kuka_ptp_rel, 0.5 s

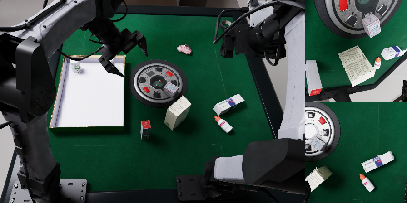R joints -13 76 95 -82 -5 -12, 277 -278 300, 46 -1 -89, -1 -100 0, 94. L joints -23 110 103 -73 32 -55, 331 -3 183, -9 -53 -84, 51 -75 42, 94. Camera -121 -1 704, 52 -9 -85, -5 -100 7

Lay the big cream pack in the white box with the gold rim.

L: PTP_REL {A1 -6.42, A2 6.46, A3 1.84, A4 1.14, A5 4.88, A6 -12.07}
